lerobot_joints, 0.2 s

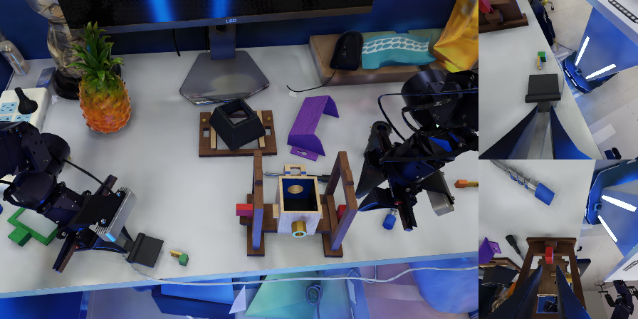R joints -8 97 69 -58 -24 97, 323 -279 91, 9 38 -92, -97 26 1, 21. L joints -14 136 108 -74 37 113, 376 108 27, -33 -57 -75, -86 51 -1, 18. Camera 71 -12 607, 59 -15 -80, -25 -97 0
{"right_j1.pos": -8.3, "right_j2.pos": 96.7, "right_j3.pos": 69.0, "right_j4.pos": -57.6, "right_j5.pos": -23.5, "right_j6.pos": 97.1, "right_grip.pos": 24, "left_j1.pos": -14.3, "left_j2.pos": 136.3, "left_j3.pos": 108.1, "left_j4.pos": -73.7, "left_j5.pos": 37.3, "left_j6.pos": 113.1, "left_grip.pos": 20}

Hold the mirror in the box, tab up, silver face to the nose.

{"right_j1.pos": -8.3, "right_j2.pos": 96.7, "right_j3.pos": 69.0, "right_j4.pos": -57.6, "right_j5.pos": -23.5, "right_j6.pos": 97.1, "right_grip.pos": 23, "left_j1.pos": -14.2, "left_j2.pos": 129.4, "left_j3.pos": 101.3, "left_j4.pos": -74.1, "left_j5.pos": 35.2, "left_j6.pos": 121.7, "left_grip.pos": 0}
